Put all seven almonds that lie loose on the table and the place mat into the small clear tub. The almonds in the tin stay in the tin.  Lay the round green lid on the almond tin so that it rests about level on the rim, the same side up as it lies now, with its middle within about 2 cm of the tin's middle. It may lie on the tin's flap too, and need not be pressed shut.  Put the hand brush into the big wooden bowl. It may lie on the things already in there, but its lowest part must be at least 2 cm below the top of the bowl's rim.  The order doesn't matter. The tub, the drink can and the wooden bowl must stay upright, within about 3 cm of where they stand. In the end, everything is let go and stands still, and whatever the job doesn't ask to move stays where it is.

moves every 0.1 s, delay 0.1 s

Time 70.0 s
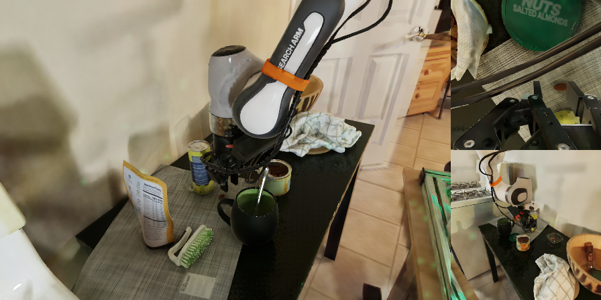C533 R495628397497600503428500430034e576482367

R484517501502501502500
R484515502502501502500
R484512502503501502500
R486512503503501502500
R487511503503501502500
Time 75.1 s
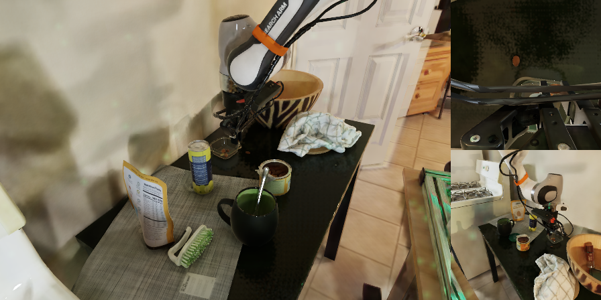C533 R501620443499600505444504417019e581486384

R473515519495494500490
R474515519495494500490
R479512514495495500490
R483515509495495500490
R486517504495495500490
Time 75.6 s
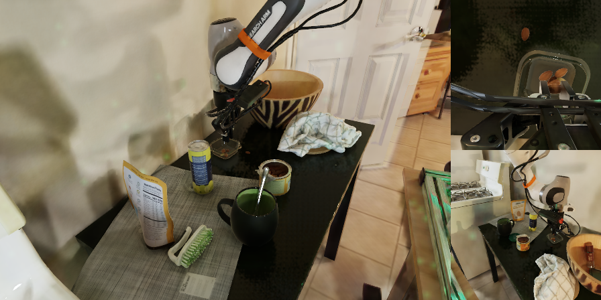C533 R496622450500600504447504415019e577492388

R488517502495496500490
R490517501495496500490
R490515501495496500490
R491514501495496500490
R491514501496496500490
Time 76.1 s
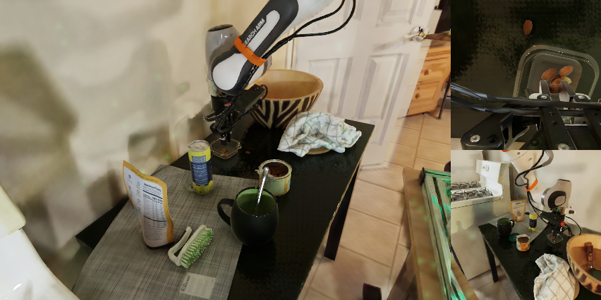C533 R494627452501600504449503414019e574497390

R491513500496496500490
R492510499496496500490
R493508499496497501490
R493506499496497501490
R493505499496497501490
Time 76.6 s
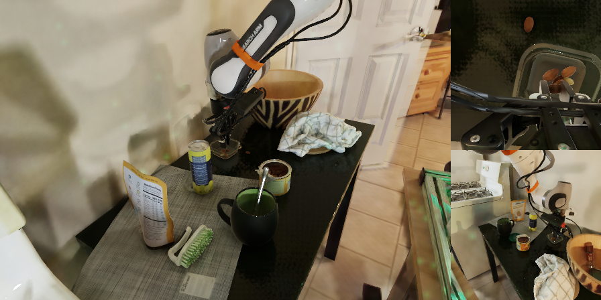C533 R493629452501600503450503413019e573499391

R493504499496497501490
R493505498496497501490
R495505498496498500490
R496504499
R497502500
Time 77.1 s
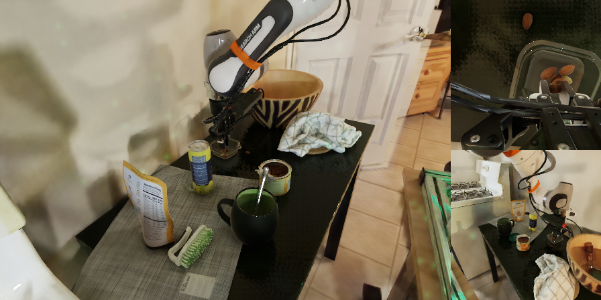C533 R492630452500600501452501412019e573500392

hold
hold
hold
R502499499
R502499499
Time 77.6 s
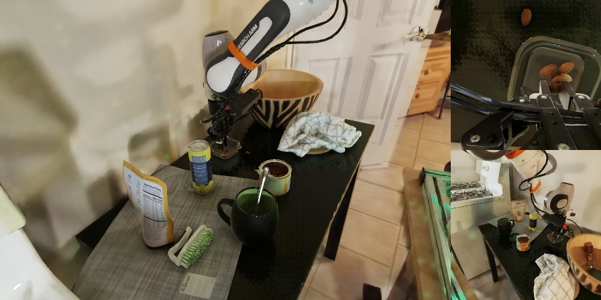C533 R491631452500600499452500412019e572502393

R502499499
R502499499
R502499499
R502499499
R502499499501500500514
R502499499501500500512
R505489498501500500512
R507480497501499500505
R518468494501496500495
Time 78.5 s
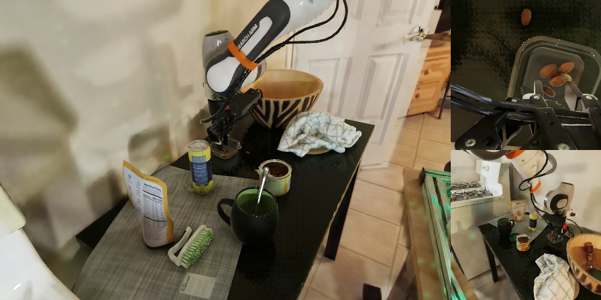C533 R491630452500600499452500412031e573501393

R529459492500493500495
R541463490500492500500
R549471489500492500500
R551489488500492500500
R548503488500492500500
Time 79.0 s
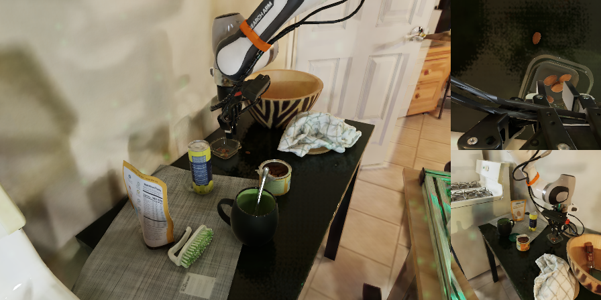C533 R501620451501600499459500409026e579491390

R535519491501494501500
R523527493501496502500
R513525496501497502500
R505523499502498502500
R499521502502498502500
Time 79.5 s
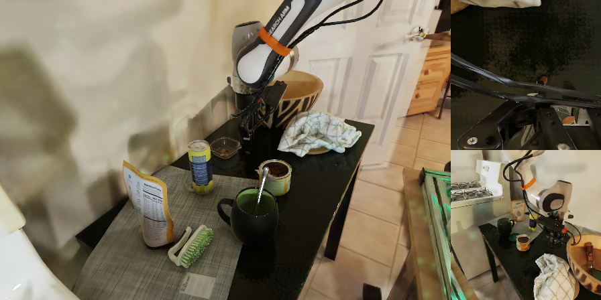C533 R513626448502600498463499407026e584488390

R496519504502498502500
R496518505502499502500
R496516506502499502500
R495514507502499502500
R495511507502499502500
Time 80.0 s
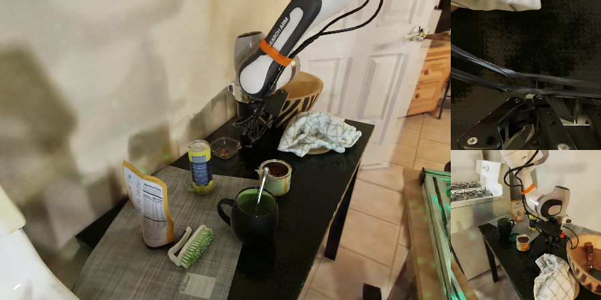C533 R514632447502600498464498407026e582490391

R495510508502499502500
R495509508502499502500
R494508508502499502500
R494507508502499502500
R494506508503499502500
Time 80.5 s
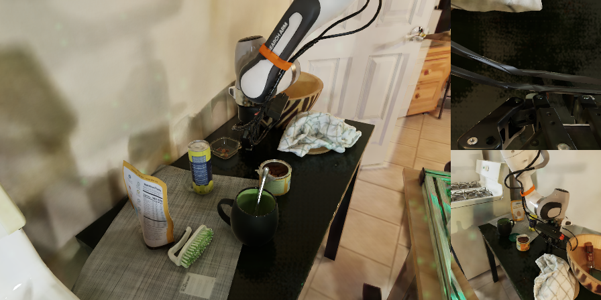C533 R514634446501600497464498407026e581491392

R494506508503499501500
R494505508502499501500
R494504508502499501500
R494504508502499501500
R494504508502499501500
R495504508502499501500
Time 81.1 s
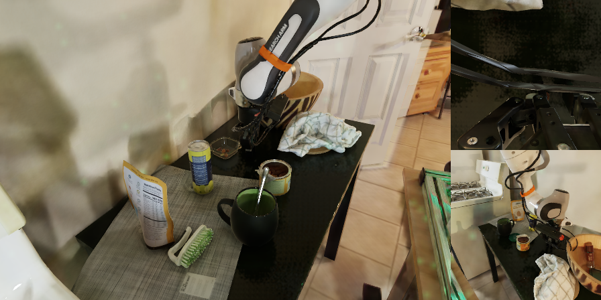C533 R514635447501600498464498407026e581492392

R496503506
R498502504
R500501502
hold
hold
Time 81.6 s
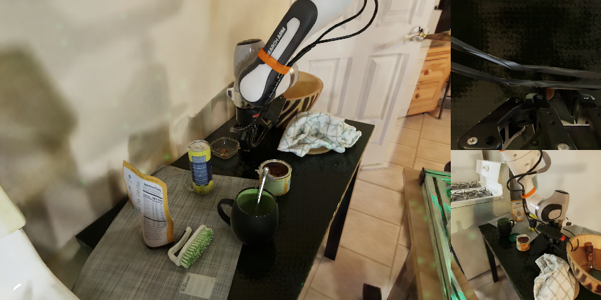C533 R512636448500600499465499406026e580493393

hold
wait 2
R501500500500500500474
R501500501500500500474
R501500501500500500477
R501501500500500500487
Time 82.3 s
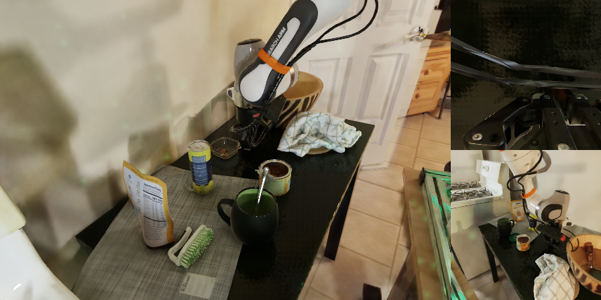C533 R512636449500600499465500406014e581493393

R501493500500500500490
R501485500500500500490
R500468500500500500490
R500452499
R497440497499493499490
R494434494499487499490
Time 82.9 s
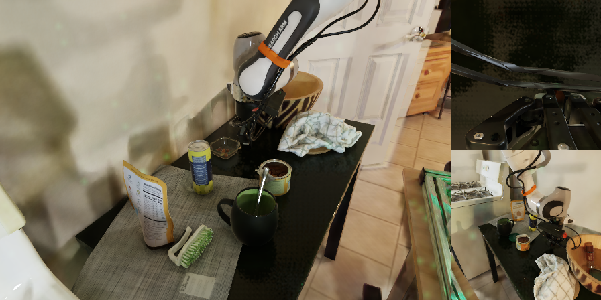C533 R511630451499600501465501406010e582491392

R484451492498483499490
R476472492498482499490
R473498492498481498490
R471516494498481498490
R479519496498487498490
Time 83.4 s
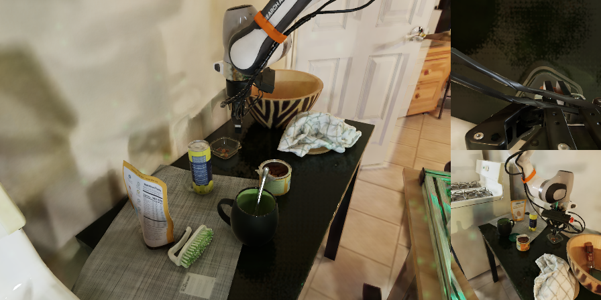C533 R504616450499600502484501401010e584486389

R479522498498488498490
R480520499498488498490
R479518499498488499490
R483512498498491499490
R487512498498492499490
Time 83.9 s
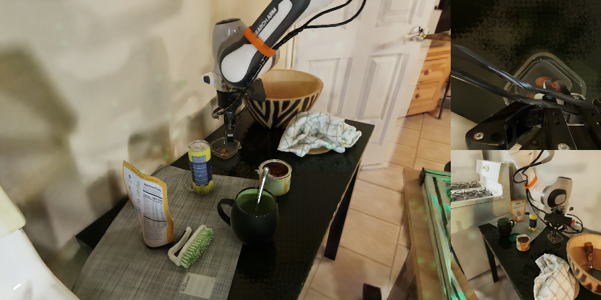C533 R498623449499600501497501400010e580493392

R490510498499492498490
R492510498499493498490
R492509497499493499490
R492509497498494499490
R492509497498494499490
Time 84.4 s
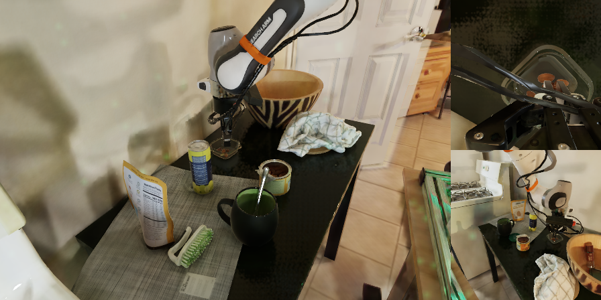C533 R495627450499600501504501400010e578497394

R492509497498494499490
R494507497499495499490
R495504497499496499490
R496502497499497499490
R496500497
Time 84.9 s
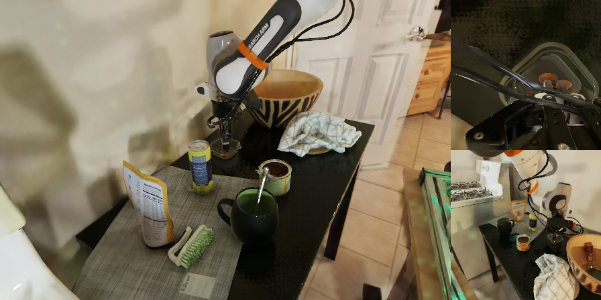C533 R494631450500600501509501400010e576499395

R496499496
R496499496
R497500496
R499500497
hold
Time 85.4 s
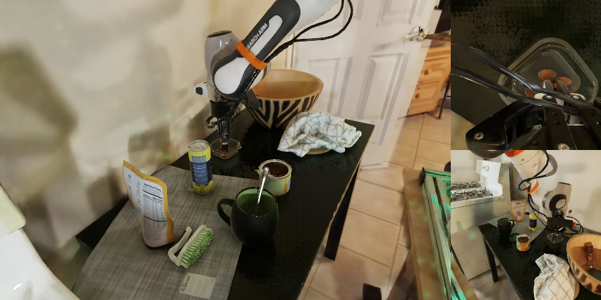C533 R493630449500600501511501401010e576500395

hold
hold
hold
hold
R500500500499500500514
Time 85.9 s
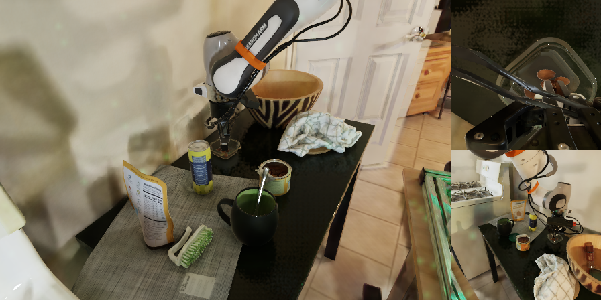C533 R493631449501600500512500401010e576500395

R500499500499500500513
R503490498499499501513
R505482496499497501505
R510476483497492502540
R516472471495486502540
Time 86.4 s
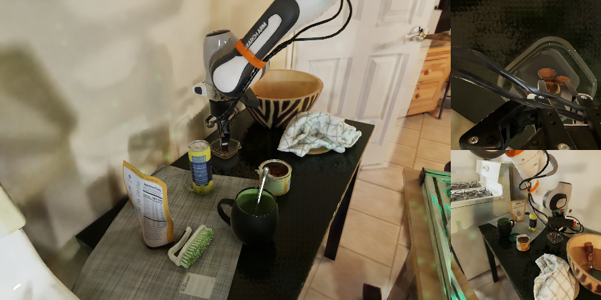C533 R492629449500600500514500401024e577499395

R521474459493483502540
R525478452493481502540
R527482449493481503540
R528486448494480503536
R527488449494480504527
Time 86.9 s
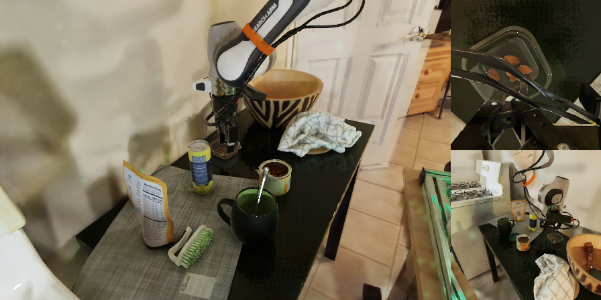C533 R494624438498600492534493406061e582493394

R526489450495481505519
R525490451496481506510
R525491452496481506500
R525492453497481507500
R524493454497481507500
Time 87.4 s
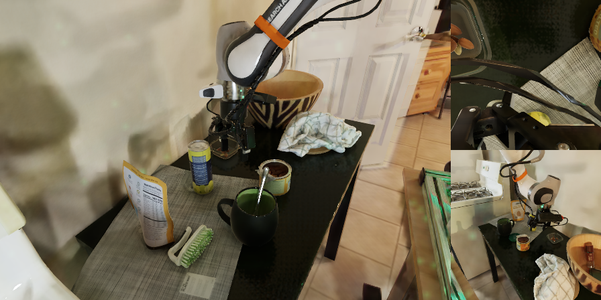C533 R500621418497598481560486421088e588486391

R524496455497482508500
R523498456497482508500
R523502457497482508500
R522504458498482508500
R520509459498482509500
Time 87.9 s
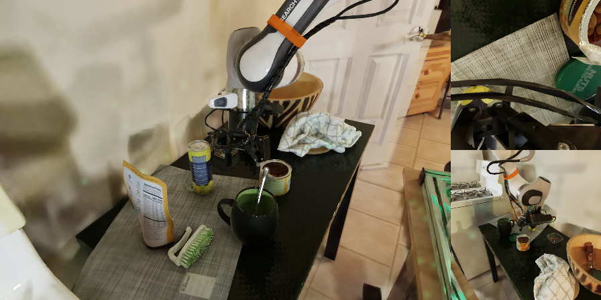C533 R505622401495596472579487440088e592482389

R519512460498482509500
R517517463498482509500
R515520468498484509500
R510519477498489508500
R508519482498491507500
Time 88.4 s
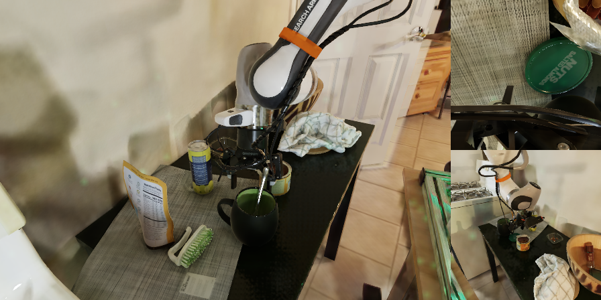C533 R509626387494594467591492460088e593482390

R506517486498492507500
R504516488499493506500
R504514490500494506500
R504512491500495505500
R504509493501496504500
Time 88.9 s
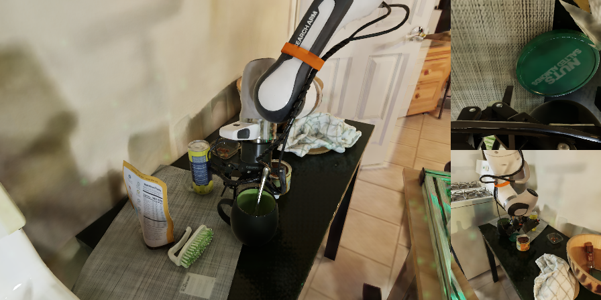C533 R510633380492592462596496471088e592486395

R504508496501497503500
R504508498502498502500
R503507499502499502500
R503507499503500502500
R503507500503500502500
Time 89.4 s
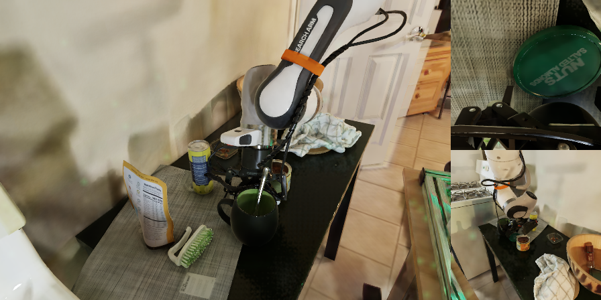C533 R510636378492591460597498475088e591488397

R503506500503500502500
R504505501503500501500
R504505501503500501500
R504504502503500501500
R504504502503500501500
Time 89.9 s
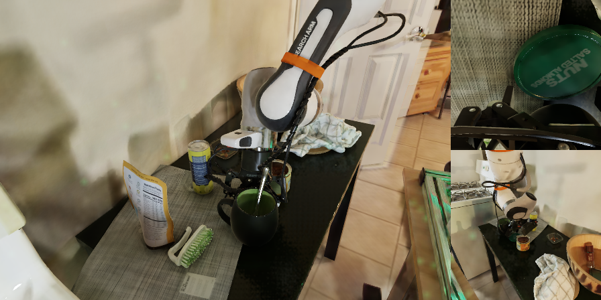C533 R510637377491591460597498474088e591489398

R504503502503500501500
R504503502503500501500
R504503502
R504502501
R503501501
hold
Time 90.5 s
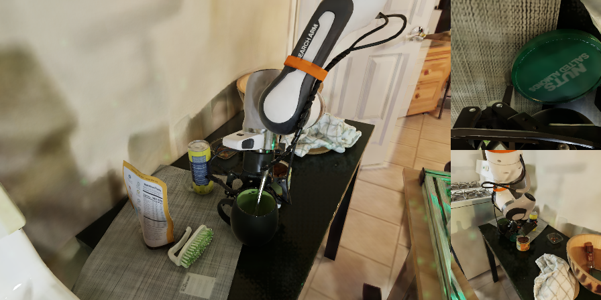C533 R510638378490592461597500475088e591489398

hold
R500498501
R501498501
R501498501
R501498501
R501498501
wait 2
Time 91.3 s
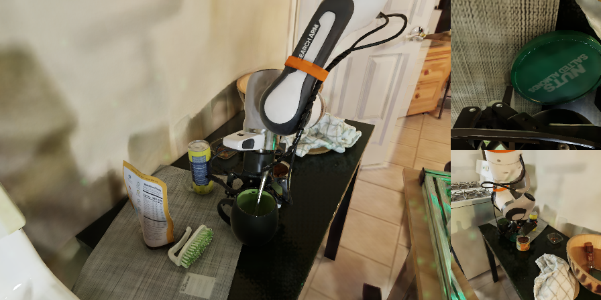C533 R510638378490592462597500474088e591489398

hold
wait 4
R500500501501500500500
R500500502502500499500
R500500504503500499500
R500499506504500499500
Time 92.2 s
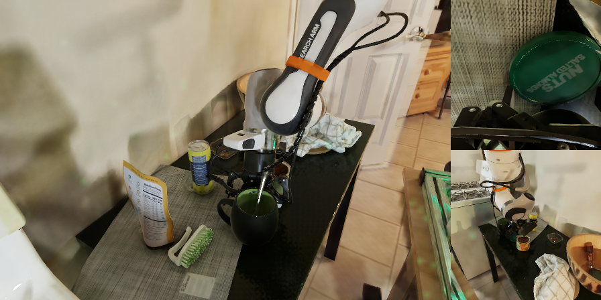C533 R511638378491593463597500474088e591488397

R500499507504500499500
R500499508505500499500
R501500509505500499500
R501500509506500499500
R501501509505500500500
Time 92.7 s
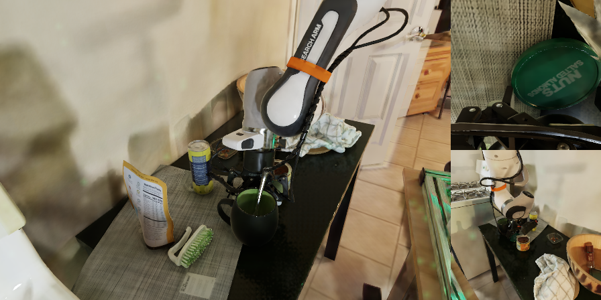C533 R511637381492594468597499475088e590487394

R501501508505500500500
R501501507505501500500
R501502507504501500500
R501502505504500500500
R501502505503500500500
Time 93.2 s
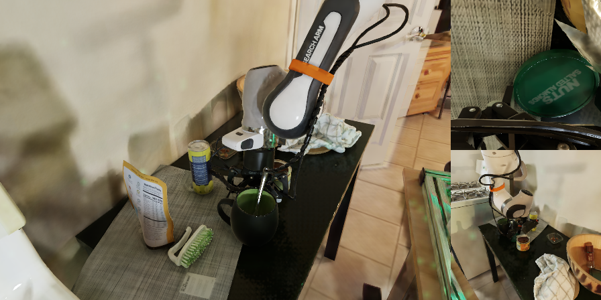C533 R512637384494596474597499475088e588485391

R501501503
hold
hold
hold
R500502500501500501490
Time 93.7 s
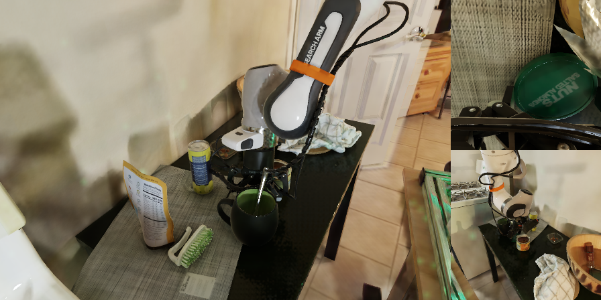C533 R512637385495597476597499475088e588485390

R500502499501500501490
R499501499500500501492
R500502499500500500493
R495499502500500500493
R491495505
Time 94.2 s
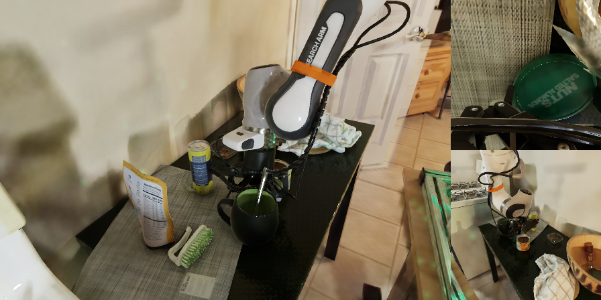C533 R512637385494597477597500475086e588484389

R486489508
R481483512
R480474511
R481466508
R484457503
R488450499497501498490
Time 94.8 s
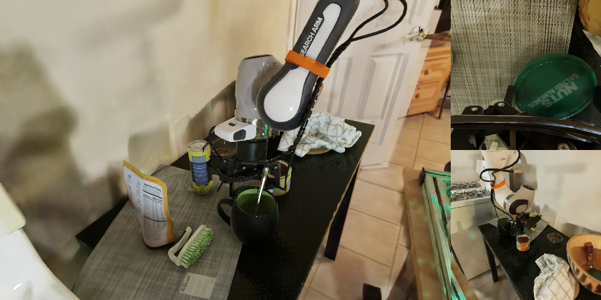C533 R507631389493597479597502475086e589482388

R499449503497501498490
R508450509497501499490
R521464517
R531478523497499500490
R539490525497498499490
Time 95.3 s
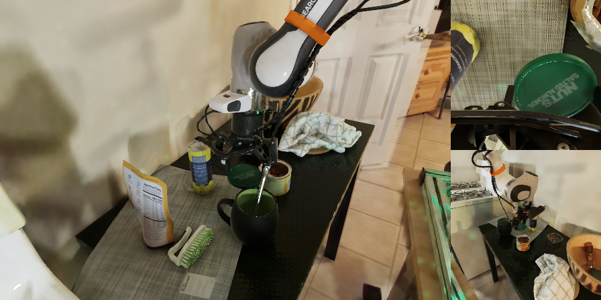C533 R507616393493598479596501472086e596475381

R541496524497497500490
R528496514496497500490
R524496511496497500490
R521495509497497501490
R520495509497497501490
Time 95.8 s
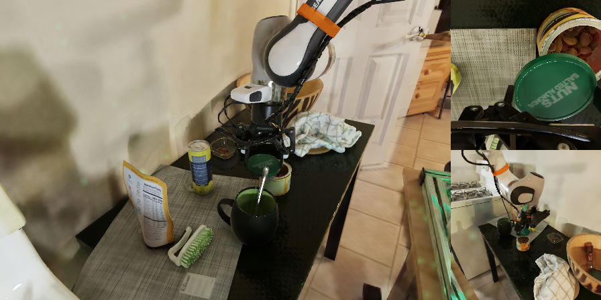C533 R519617402494598479596500472086e601473380

R516495506497497501490
R512498503497497501490
R509501500497497501490
R507503499497497501490
R506504500497498502490
